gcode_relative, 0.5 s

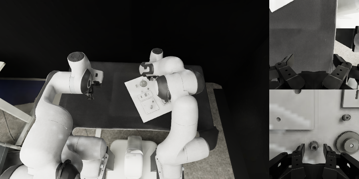R 621 -152 40, 0 0 -100, -43 90 0, 42. L 329 243 318, 1 0 -100, -100 0 -1, 85. Camera -122 -15 1177, 48 1 -88, 3 -100 1

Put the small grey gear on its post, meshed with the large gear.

T1 G91 G1 X0.1 Y0.3 Z0.3 A0.2 B-0.2 C0.0 S0.4
